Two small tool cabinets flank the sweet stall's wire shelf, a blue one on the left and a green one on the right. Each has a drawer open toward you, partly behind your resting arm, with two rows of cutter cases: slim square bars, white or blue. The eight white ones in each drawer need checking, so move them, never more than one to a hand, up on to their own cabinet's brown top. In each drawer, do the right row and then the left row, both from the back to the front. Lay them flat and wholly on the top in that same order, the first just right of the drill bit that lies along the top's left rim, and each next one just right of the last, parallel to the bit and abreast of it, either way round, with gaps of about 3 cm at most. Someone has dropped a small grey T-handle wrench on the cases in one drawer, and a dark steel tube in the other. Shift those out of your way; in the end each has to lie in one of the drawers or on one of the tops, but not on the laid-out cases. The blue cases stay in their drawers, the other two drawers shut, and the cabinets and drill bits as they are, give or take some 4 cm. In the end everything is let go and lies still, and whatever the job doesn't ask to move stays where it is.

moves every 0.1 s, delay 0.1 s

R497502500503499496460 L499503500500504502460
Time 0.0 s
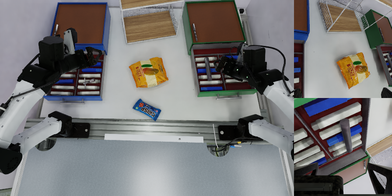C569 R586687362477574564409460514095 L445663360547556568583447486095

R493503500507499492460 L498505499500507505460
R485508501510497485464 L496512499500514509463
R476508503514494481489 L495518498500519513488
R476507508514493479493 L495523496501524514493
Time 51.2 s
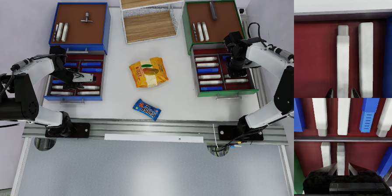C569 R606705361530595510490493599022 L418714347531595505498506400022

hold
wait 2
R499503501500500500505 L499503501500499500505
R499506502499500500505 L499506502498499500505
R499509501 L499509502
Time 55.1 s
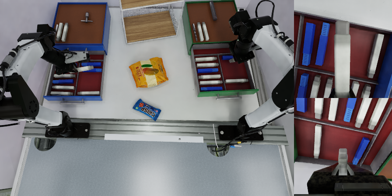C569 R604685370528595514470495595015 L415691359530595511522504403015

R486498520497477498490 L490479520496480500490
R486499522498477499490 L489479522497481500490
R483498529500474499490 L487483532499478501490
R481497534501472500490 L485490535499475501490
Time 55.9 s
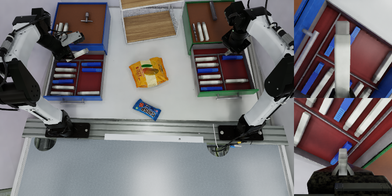C569 R598685382523596517438501578015 L412686372527595514555496417015

R483496533503475500490 L483493540504478502490
R483496534503473500490 L482493542504475502490
R485495530503477500490 L484492536504480503490
R484495535503475500490 L483492541504477503490
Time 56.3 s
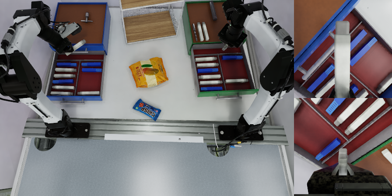C569 R595685391519596521423501564015 L409686382524595518571496429015

R484495536503474500490 L482493542504475503490
R486494530503478500490 L485492536504480503490
R486496531502476500490 L484493539504478503490
R485496532502474500490 L483493541504476502490
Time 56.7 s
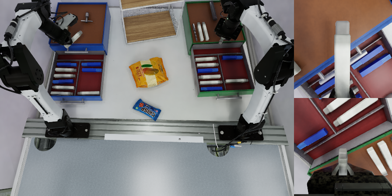C569 R591685400514596525412501547015 L406686392519596522583496445015

R483496539503470500490 L482492548504472502490
R483499539502468500490 L482495548504470502490
R489500525501476500490 L486496533503477503490
R492506519501476500490 L489503525503477503490
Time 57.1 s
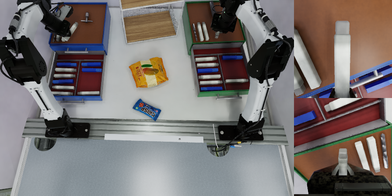C569 R586686411507595529403500525015 L402687404513596527594497466015

R495511513501476500490 L490506520503477503490
R495509513502478500490 L492505520504480503490
R495514512503482500490 L493508519505484503490
R495516510503485500490 L494508516505487503490
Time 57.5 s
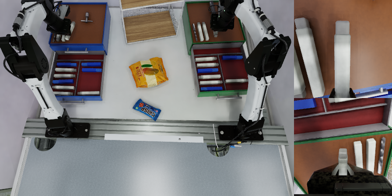C569 R584689413502596528400500507015 L401691407507596526599497485015

R495516508503487501490 L494506513506490504490
R496513508503489501490 L495508510505491503490
R497509509504491501490 L496508508504493503490
R498507508504493501490 L496504509504494503490
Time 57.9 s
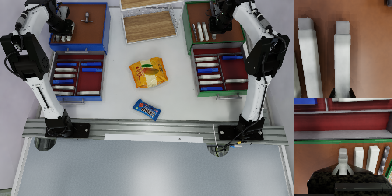C569 R583693414500596527400501497015 L401694409505596527600497494015

R497508507504495501490 L496503509505496504490
R496508506503496501490 L496504508504498504490
R496507506503497501490 L496506507504499504490
R496503506504497501490 L496502507504499504490
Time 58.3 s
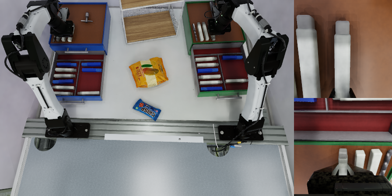C569 R583696414499596528400501494015 L401696409504596528600497498015

R497503505503497501490 L496500508504499503490
R497503504503497501490 L496499506503499503490
R496500505503497501490 L496499505503499503490
R497500504503497501490 L496499505503500503490
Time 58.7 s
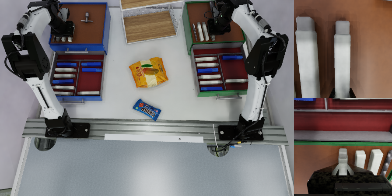C569 R583697415499596528400501494015 L401697410504596529600497498015

R497499503502497501490 L496499505503500503490
R498499502 L496499504502500503490
R498499501 L497498503502500503490
R498499500 L498498502
